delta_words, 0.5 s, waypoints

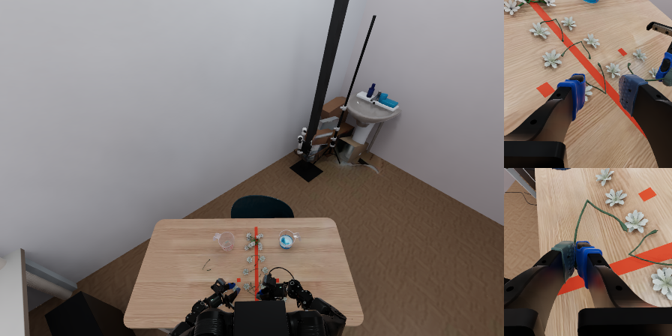R 15 1158 272, -87 50 -3, 19 40 89, 3. L -97 1145 304, 74 33 59, 68 -36 -64, 32. Camera 1249, -1 72 69, 100 2 0

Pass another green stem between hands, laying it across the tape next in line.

R right 13 down 49 near 11 tipaway 16 ccw 7 tipright 5 close 3 L left 6 down 30 away 13 tipaway 2 cw 10 tipleft 15 open 11
